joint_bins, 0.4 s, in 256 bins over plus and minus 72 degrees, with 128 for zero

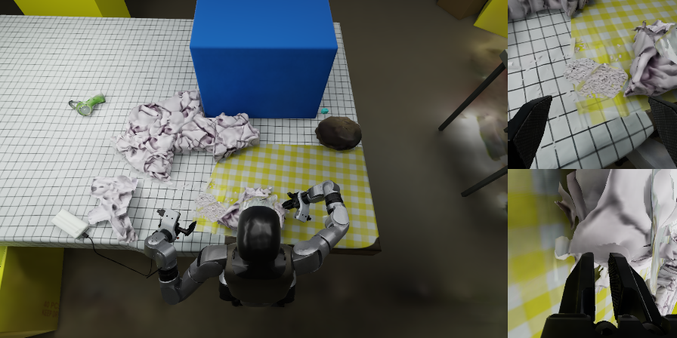R joints -62 -53 53 40 -58 -82 -1, 258 -106 75, -7 70 -71, 7 71 70, 10. L joints 22 40 72 -47 -20 71 -81, 164 274 188, 74 -34 -58, -39 -92 5, 82. Camera -161 19 1190, 47 1 -88, 2 -100 1

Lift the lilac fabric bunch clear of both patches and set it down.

121 126 146 130 167 130 157 0 128 128 128 128 128 128 128 255
